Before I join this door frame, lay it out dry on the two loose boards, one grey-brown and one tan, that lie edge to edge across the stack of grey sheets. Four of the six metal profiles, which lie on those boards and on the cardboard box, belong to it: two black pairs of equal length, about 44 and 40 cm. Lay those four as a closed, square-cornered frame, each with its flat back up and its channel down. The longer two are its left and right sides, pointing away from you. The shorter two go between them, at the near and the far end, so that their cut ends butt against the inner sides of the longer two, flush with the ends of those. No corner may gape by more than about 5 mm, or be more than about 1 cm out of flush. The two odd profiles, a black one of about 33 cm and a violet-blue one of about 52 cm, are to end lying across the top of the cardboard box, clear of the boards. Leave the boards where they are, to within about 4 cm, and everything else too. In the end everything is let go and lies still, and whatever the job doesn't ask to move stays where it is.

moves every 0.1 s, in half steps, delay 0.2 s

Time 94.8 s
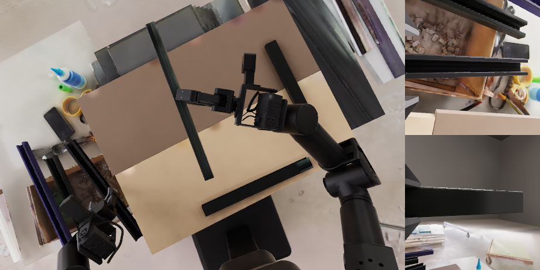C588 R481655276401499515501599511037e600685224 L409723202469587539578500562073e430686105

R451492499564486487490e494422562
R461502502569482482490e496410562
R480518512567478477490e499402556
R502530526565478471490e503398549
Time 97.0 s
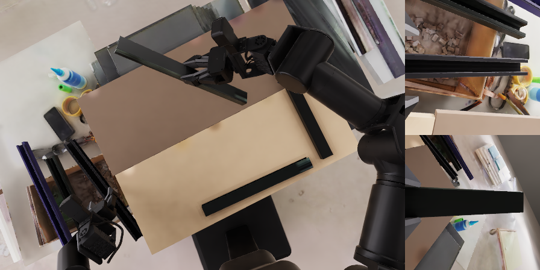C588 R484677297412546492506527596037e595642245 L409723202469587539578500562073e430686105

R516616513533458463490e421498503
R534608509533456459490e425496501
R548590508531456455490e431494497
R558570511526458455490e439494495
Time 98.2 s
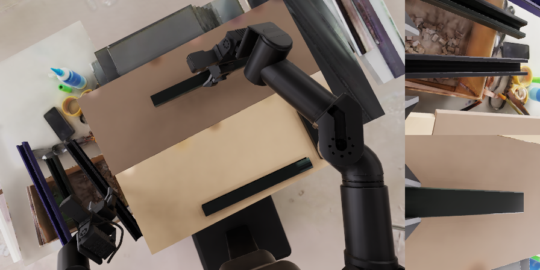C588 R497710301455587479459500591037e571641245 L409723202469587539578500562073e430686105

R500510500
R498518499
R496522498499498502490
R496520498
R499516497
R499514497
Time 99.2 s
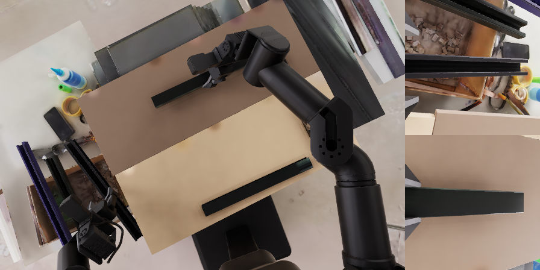C588 R496716301454586479458500591037e568645244 L409723202469587539578500562073e430686105

R499512497
R499512497
R501510498
R500510500
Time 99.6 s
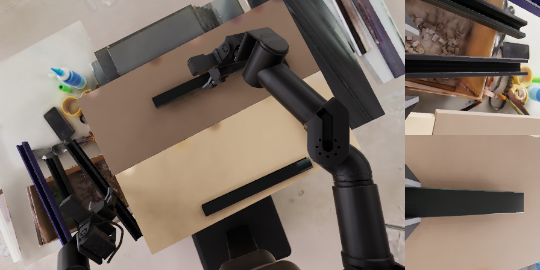C588 R496718301454586479458500591037e567646244 L409723202469587539578500562073e430686105

R500510500
R499512497
R499510497
R498510499
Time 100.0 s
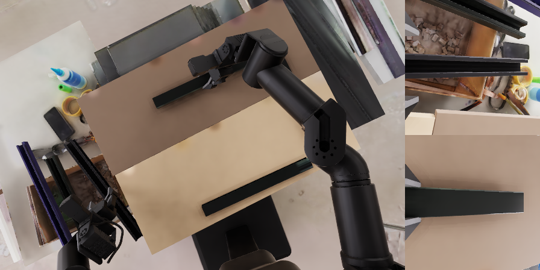C588 R497719301454586479458500591037e566648243 L409723202469587539578500562073e430686105

R498510499
R499512497
R501510498
R501506498
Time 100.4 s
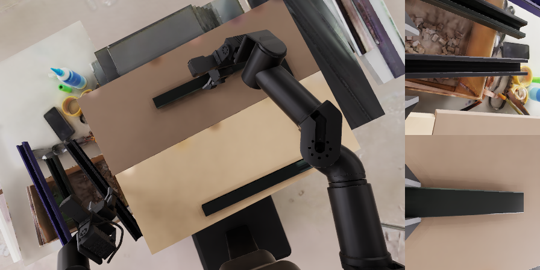C588 R496721301454586479458500591037e565649243 L409723202469587539578500562073e430686105

hold
hold
hold
hold
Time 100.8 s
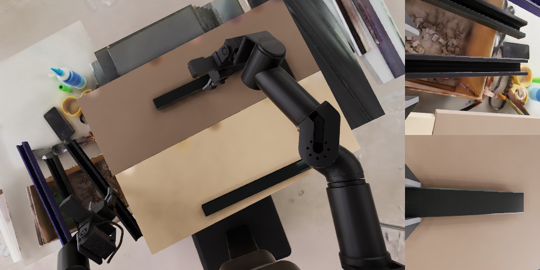C588 R496722300454586479458500591037e565649242 L409723202469587539578500562073e430686105

R502500501500502500526
R500500500500500500526
R500500500500500500523
R498502499500500500507
hold
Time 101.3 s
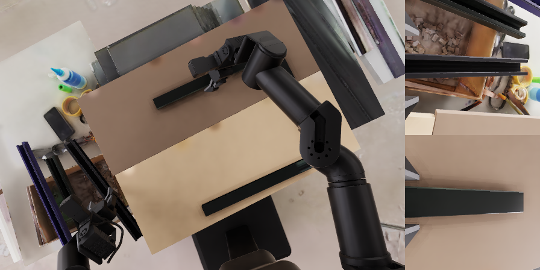C588 R496721301454586479458500591060e565649243 L409723202469587539578500562073e430686105

hold
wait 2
R500488500
R500476500
R501466503
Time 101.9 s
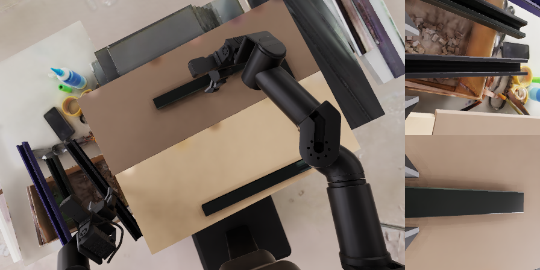C588 R496722300454586478458500591061e566648243 L409723202469587539578500562073e430686105

R503466504
R501466503
R501478503
R501478503
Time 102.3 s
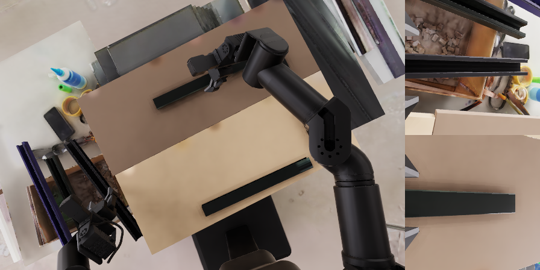C588 R496715300454586479458500591061e569645244 L409723202469587539578500562073e430686105

R501474503
R501468503
R502468501
R502466501
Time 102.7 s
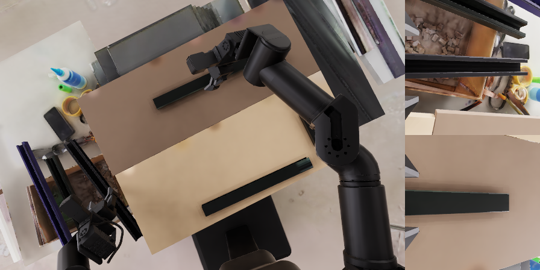C588 R496711300454586479458500591061e571641245 L409723202469587539578500562073e430686105

R501478503
R501490503
hold
hold
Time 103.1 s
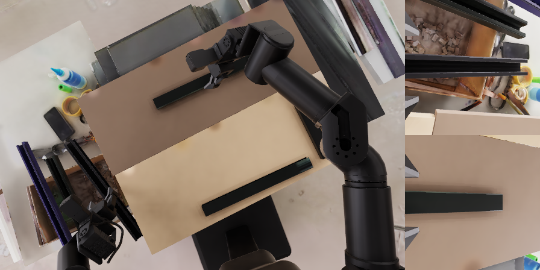C588 R496707301454586479458500591061e572639246 L409723202469587539578500562073e430686105

hold
R497500496499500502500e502500501
R487500491494504508500e504506500
R473504483489510517500e511514501
R461506475482514525500e518524501
R456504467477518531500e523532499
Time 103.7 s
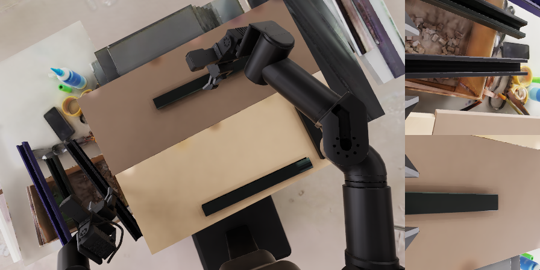C588 R493707299448582477461501592061e573640246 L409723202469587539578500562073e430686105

R450496466472524535500e530536498
R451488469466528538500e534542496
R452480474462534541500e538546493
R463472485458538541500e543550491
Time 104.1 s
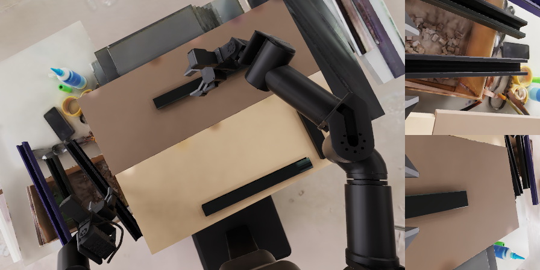C588 R483705293426561474475511596061e579647245 L409723202469587539578500562073e430686105

R475464491453540541500e550552488
R489456503450542539500e554552484
R507454513447542535500e559552479
R524452522444542533500e561548476
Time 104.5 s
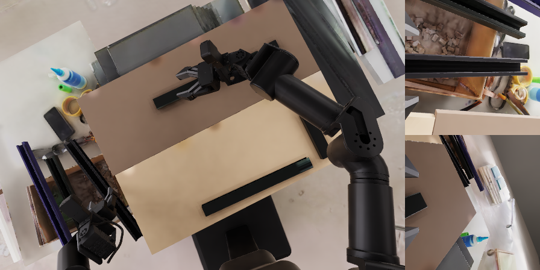C588 R476697292406529484497538592061e588656243 L409723202469587539578500562073e430686105

R540452526443540531500e565546471
R554456527445536527500e567542468
R565454523445532523500e569538464
R575456517447526519500e568532462
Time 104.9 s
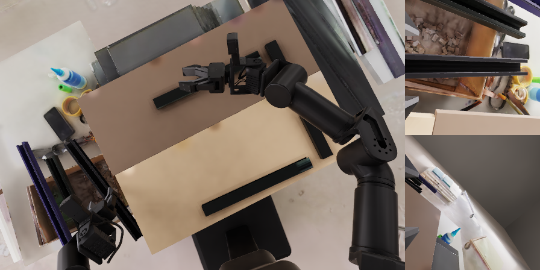C588 R483686297400505506508573568061e600665238 L409723202469587539578500562073e430686105

R580452511452522517500e569526460
R580454502456516515500e567520459
R580452491459510512500e563514459
R577450480466506509500e560508460
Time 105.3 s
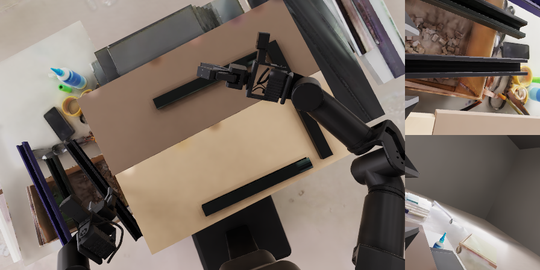C588 R498676300402498522506593536061e613670230 L409723202469587539578500562073e430686105

R572450471471500507500e558502460
R565452464474496506500e551498464
R558452460478496504500e547496466
R548456458484494500500e542492468
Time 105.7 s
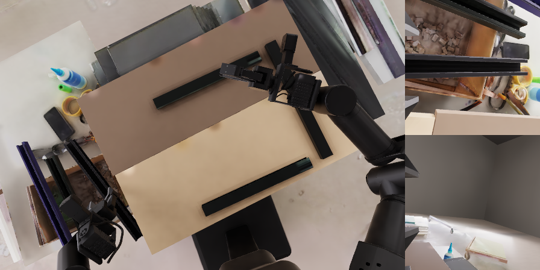C588 R512665294403497524501599513061e624671223 L409723202469587539578500562073e430686105

R542460456487492500500e537490474
R532466461491492500500e529492479
R525474466494494499500e523492483
R517482473494494499500e517494486
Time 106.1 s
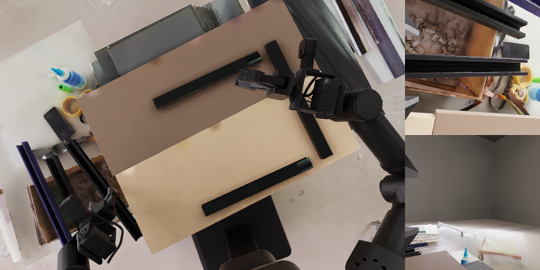C588 R520656286402499519499600503061e631670218 L409723202469587539578500562073e430686105

R511490483e510496494
R504496493e504498497
hold
hold
